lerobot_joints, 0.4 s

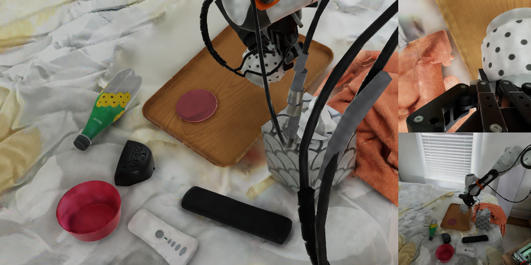R joints 14 50 11 -93 -16 140 92, 620 277 80, 0 -2 -100, 85 52 -1, 9. Camera -122 205 862, 57 23 -79, 13 -97 -18
{"j1.pos": 14.1, "j2.pos": 49.6, "j3.pos": 11.2, "j4.pos": -93.2, "j5.pos": -15.6, "j6.pos": 140.2, "j7.pos": 91.8, "grip.pos": 11}

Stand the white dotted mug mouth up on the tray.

{"j1.pos": 36.9, "j2.pos": 52.6, "j3.pos": -8.2, "j4.pos": -87.1, "j5.pos": -30.5, "j6.pos": 131.3, "j7.pos": 120.7, "grip.pos": 0}
